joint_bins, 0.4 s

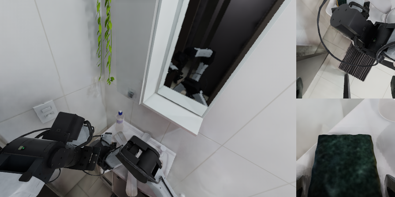R joints 35 137 72 20 35 37, 482 -6 13, 81 -13 -58, -23 -97 -11, 88. L joints -26 83 86 -69 -1 0, 295 91 291, 37 -17 -91, -43 -90 -1, 97. Camera 48 23 763, 67 -42 -61, -39 -90 19

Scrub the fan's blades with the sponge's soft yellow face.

135 94 111 107 133 134 229 128 128 128 128 128 128 255
